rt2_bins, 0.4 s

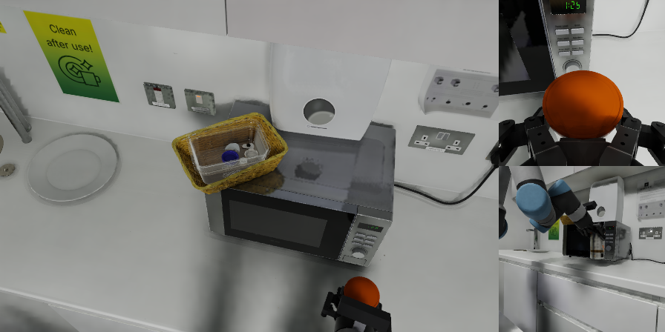R 494 -162 144, 81 -15 -57, -18 -98 0, 68. Camera 135 1 1025, 60 14 -79, 22 -97 0

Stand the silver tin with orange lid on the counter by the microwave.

0 128 128 123 128 128 128 172
